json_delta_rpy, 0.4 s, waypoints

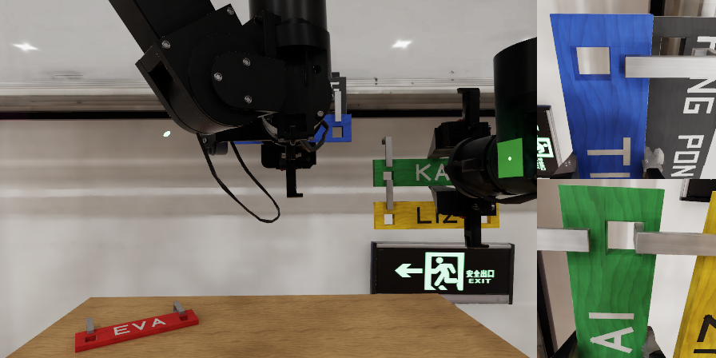R 410 -227 114, 100 -1 -5, -5 -2 -100, 36. L 412 -35 172, 100 -2 -1, 1 1 100, 36. Camera -34 -12 114, 100 1 -2, 1 -100 -1

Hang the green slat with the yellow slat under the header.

{"right": {"position": {"x": 0.0, "y": -2.0, "z": -2.0}, "rotation": {"roll": 0.2, "pitch": -0.1, "yaw": 0.1}, "grip": 0.25}, "left": {"position": {"x": 8.0, "y": -3.9, "z": -6.0}, "rotation": {"roll": 0.6, "pitch": 0.1, "yaw": 1.1}, "grip": 0.25}}
